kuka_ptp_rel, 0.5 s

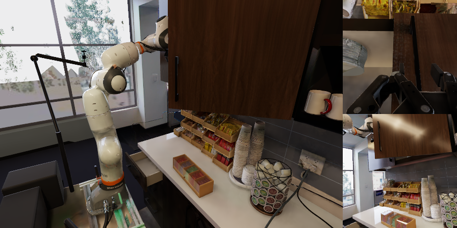R joints -6 -8 21 -81 -6 118 12, 621 163 815, 70 5 -71, -7 100 0, 49. Camera -129 -869 929, 46 81 -36, 87 -50 0

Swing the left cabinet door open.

PTP_REL {A1 0.26, A2 3.48, A3 0.58, A4 3.29, A5 -1.72, A6 -0.13, A7 0.51}
GRIP(48.3)
